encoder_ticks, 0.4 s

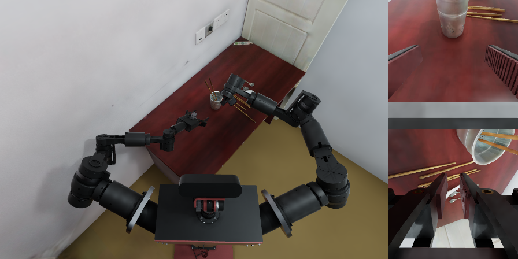R joints -20 70 43 -73 33 94 -69, 654 -147 179, 54 -15 -83, 68 65 33, 17. L joints 41 73 -23 -88 0 51 -74, 584 22 102, 67 -47 -58, -57 -82 1, 84. Camera -170 24 1293, 48 3 -88, 2 -100 -2
1823,2843,2535,1221,2423,3112,1267,17,2512,2875,1784,1044,2051,2624,1209,84

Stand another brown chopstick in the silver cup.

1649,2689,2705,1106,2552,3075,1479,19,2543,2847,1777,963,2066,2672,1206,85
